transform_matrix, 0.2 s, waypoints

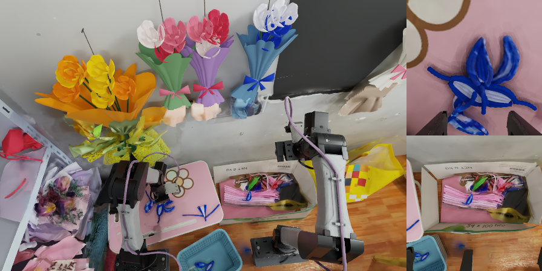R 272 -324 771, 44 -1 -90, -2 -100 0, 90. L 291 216 374, -3 2 -100, -97 -24 3, 44. Camera -93 12 1455, 57 -3 -82, -10 -99 -3
right matrix: 0.896 -0.024 0.444 0.272 -0.023 -1.000 -0.007 -0.324 0.444 -0.004 -0.896 0.771; gripper: 0.090
left matrix: 0.239 -0.971 -0.034 0.291 -0.971 -0.239 0.016 0.216 -0.024 0.029 -0.999 0.374; gripper: 0.044

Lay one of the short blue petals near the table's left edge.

right matrix: 0.896 -0.023 0.443 0.272 -0.023 -1.000 -0.006 -0.324 0.443 -0.005 -0.896 0.771
left matrix: 0.291 -0.957 -0.001 0.292 -0.957 -0.291 0.007 0.206 -0.007 -0.001 -1.000 0.351; gripper: 0.045
